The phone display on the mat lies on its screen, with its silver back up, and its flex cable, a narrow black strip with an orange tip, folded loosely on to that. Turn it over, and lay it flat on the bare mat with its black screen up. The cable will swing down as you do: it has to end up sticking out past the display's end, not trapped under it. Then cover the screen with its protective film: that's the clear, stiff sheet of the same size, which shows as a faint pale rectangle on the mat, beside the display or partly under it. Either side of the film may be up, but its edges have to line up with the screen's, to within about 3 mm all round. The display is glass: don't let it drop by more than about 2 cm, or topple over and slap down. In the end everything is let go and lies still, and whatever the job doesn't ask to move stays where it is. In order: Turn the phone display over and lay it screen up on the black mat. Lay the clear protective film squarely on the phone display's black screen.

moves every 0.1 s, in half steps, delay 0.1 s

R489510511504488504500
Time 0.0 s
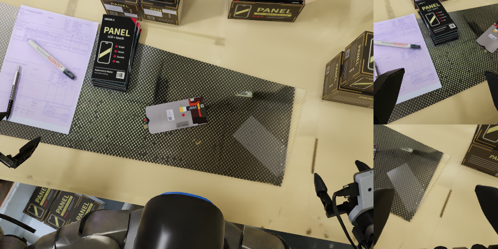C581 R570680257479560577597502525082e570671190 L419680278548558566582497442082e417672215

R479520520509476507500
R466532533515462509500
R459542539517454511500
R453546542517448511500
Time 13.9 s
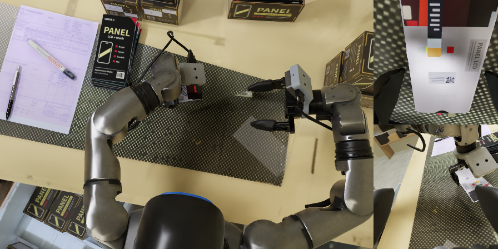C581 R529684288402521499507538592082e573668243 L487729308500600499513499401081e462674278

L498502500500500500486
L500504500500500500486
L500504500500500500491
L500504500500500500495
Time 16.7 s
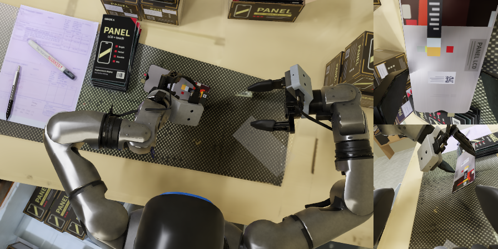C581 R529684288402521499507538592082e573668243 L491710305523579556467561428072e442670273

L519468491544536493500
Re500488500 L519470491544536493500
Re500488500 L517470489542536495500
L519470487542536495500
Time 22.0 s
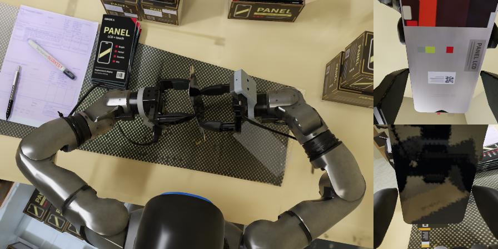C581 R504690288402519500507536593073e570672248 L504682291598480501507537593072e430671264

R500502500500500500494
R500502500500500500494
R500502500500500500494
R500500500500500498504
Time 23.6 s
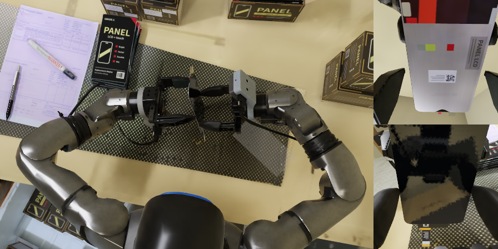C581 R505690288402520500507536593072e570672248 L503682291598479500508537593081e430671263

R531500506505496492500 L424510506496496498500
R527508512509492483500 L411508513494492498500
R527518518514484473500 L406496529488486497500
R532528520513482465500 L409486539484482497500
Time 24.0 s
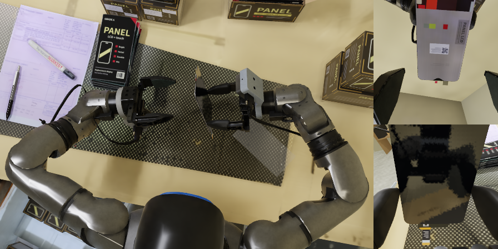C581 R509689289403526496504531595072e570670249 L491683293598479503505538592081e426669259

R536532521515482459500 L411476549480476495500
R540532521515482459500 L412470555478472496500
R540532523517482459500 L412466559477472494500
R540532523517480459500 L410466559477472494500
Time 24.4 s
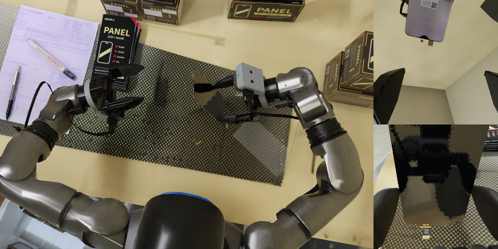C581 R514693292412547488498521598072e567667253 L476679301596478519494548587081e423665254

R540530523517480459500 L416468554479472493500
R542530523517480459500 L423472550482474495500
R542528523517482459500 L441478538486480497500
R542528523519482458500 L452484530490484497500
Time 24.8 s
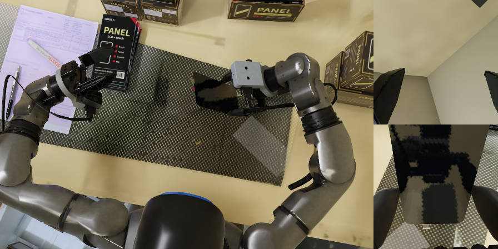C581 R519697295428567484488511599072e562664257 L463674310591479535483558580081e422663253

R542528523519482458500 L471492514494490498500
R542528523519480458500 L482496507
R538528521517482457500 L492498503
R532530520517484457500e481476509 L494498502
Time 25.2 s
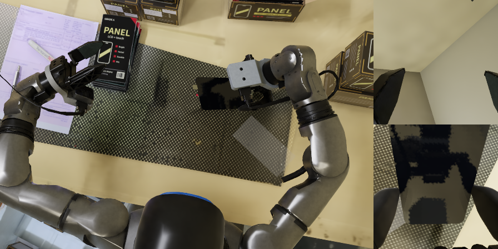C581 R525701299447583485477503597072e559662260 L459672312589479540480561577081e422662253

R515538511515490455500e484472505 L494498502
R500550502515494453500 L494498502
R479556490511498455500 L494498502
R469554488511502455500 Le498510496
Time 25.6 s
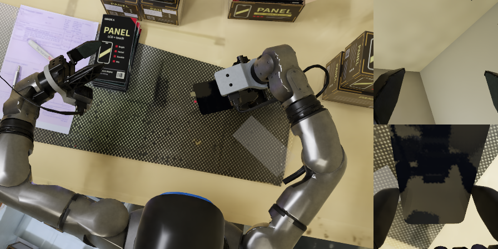C581 R526706300470595490470501595072e556659261 L458672313589479541479561576081e422662253

R457544485509504463500 Le498510496
R451538486510504467500
R451536486510504473500 L504492500
R451538488510506477500 L502504500
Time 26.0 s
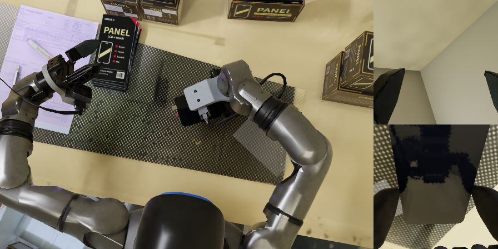C581 R516714297490599494468503595072e549658265 L458671313589478541479560577081e422663252

R463542493509506483500 L500510498
R469546494507506487500 L500506498
R484548499503506492500
R492546501504506494500
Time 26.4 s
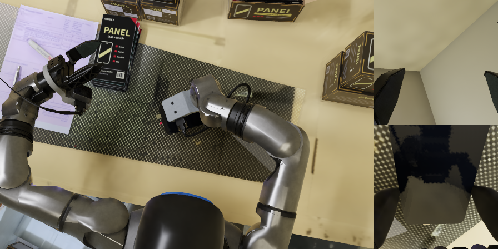C581 R508721294498600497468502595072e540660268 L458672313589479541479561576081e422663252

R501534508504506496500
R505526508504504496500
R507516510
R509510507
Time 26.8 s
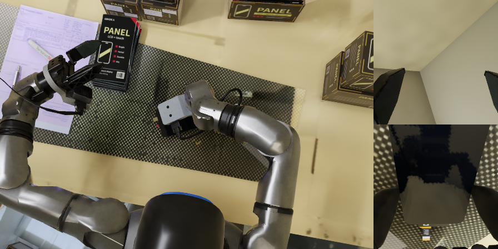C581 R506726293499600497470502595072e538664269 L458672313589479541479561576081e422663252

R509506507
R508504505
R508504505
R508504505
R506504506
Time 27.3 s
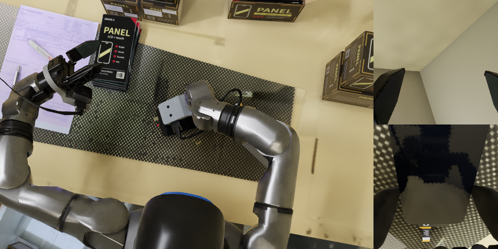C581 R506727293500600498470502595072e538664269 L458672313589479541479561576081e422663252

R504502504
hold
hold
hold
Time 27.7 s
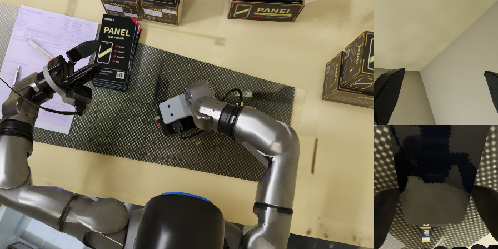C581 R507727294500600499470501596072e537665269 L458672313589479541479561576081e422663252

R500506500
R500512500
R500510500
R500508502
R498508500
R498510500
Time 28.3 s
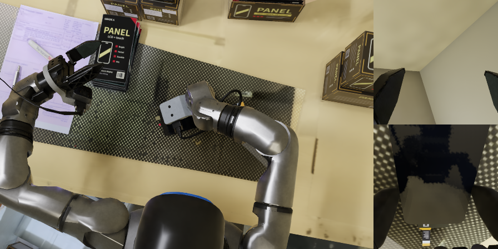C581 R507729294501600499471501596072e537666269 L458672313589479541479561576081e422663252

R498510500
R500500500
hold
R500500498
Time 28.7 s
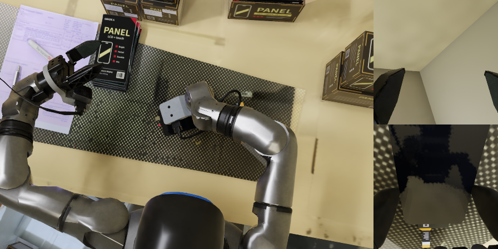C581 R507729294501600498471502596072e537666269 L458672313589479541479561576081e422663252

hold
R500500498500500500514
R500500498500500500511
R500500500500500500508
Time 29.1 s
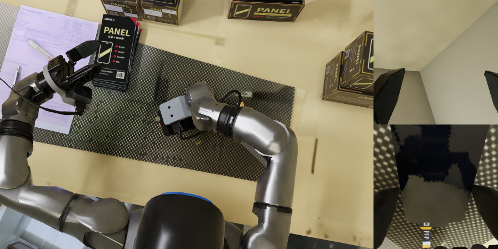C581 R507729293501600498471502596076e537666269 L458672313589479541479561576081e422663252

R498500504
R498500506
R498500506
R498500506
R498500506
R498500506
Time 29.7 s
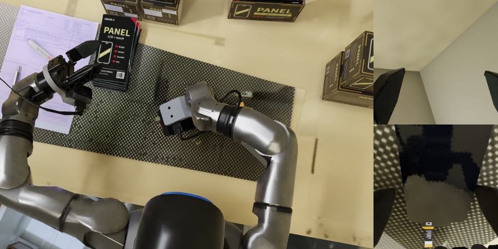C581 R507729293502600497471503596080e537666269 L458672313589479541479561576081e422663252

R498500506
R498500506
R498500506
R498500506
R498500506
R498486506
R498470506
R510450495500508502500
R517438487498518502500
R532444478498532502500
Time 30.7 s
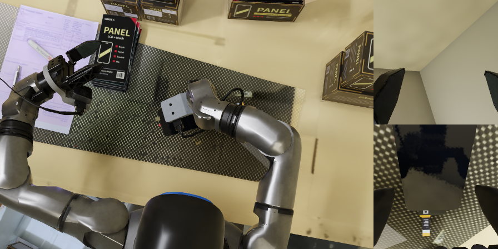C581 R509724294501600500474501597081e539663268 L458672313589479541479561576081e422663252

R544456471498540502500
R554470466498548502500
R558476466500550502500
R558484466500552500500
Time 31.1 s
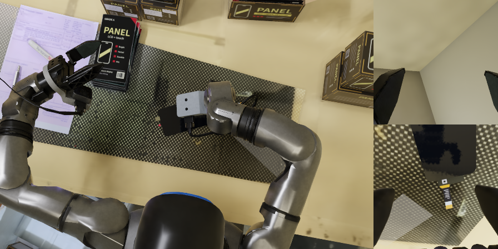C581 R518717290501600499499501600081e546658266 L458672313589479541479561576081e422663252

R559494464500554500500
R557504464500552500500
R560510466500552502500
R560512468502552502500
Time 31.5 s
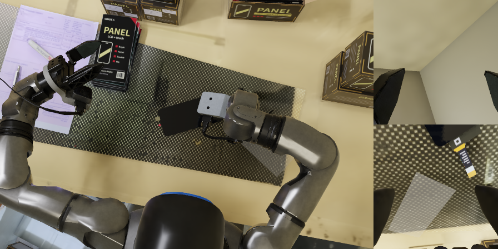C581 R529717285501600499533500595081e555661262 L458672313589479541479561576081e422663252

R560514468502552502500
R550516464496548504500
R542518467496544504500
R528512476498532504500
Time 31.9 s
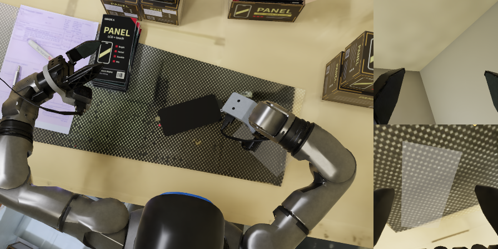C581 R541720280503600501560498580081e563663257 L458672313589479541479561576081e422663252

R519506481498524506500
R505502490498512504500e509486487
R498502494498506504500e504486494
R496502494
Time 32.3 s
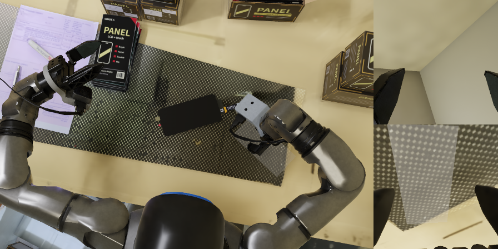C581 R545721278502600501570498571081e566663254 L458672313589479541479561576081e422663252

R498502494
R496500496
R496500498
hold
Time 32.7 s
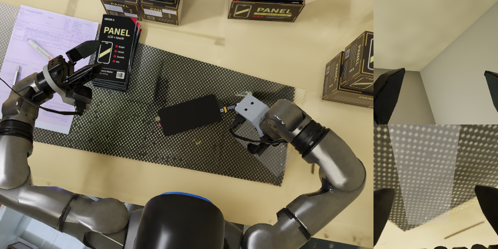C581 R545722278501600500571499571081e566662254 L458672313589479541479561576081e422663252

hold
hold
R492508497500498502500
R486518497498496502500
R484526497
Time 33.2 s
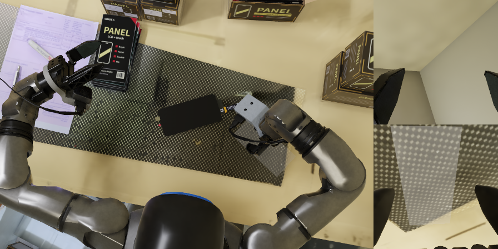C581 R544722278500600500571500571081e566662254 L458672313589479541479561576081e422663252

R488530495498496500500
R494524496e494496504
R498518498e496490502
R500512496
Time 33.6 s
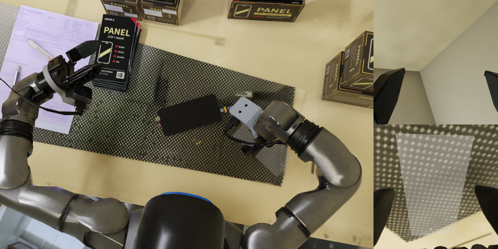C581 R542726278500600500569500572081e565663255 L458672313589479541479561576081e422663252

R500510494
R500504498
hold
hold
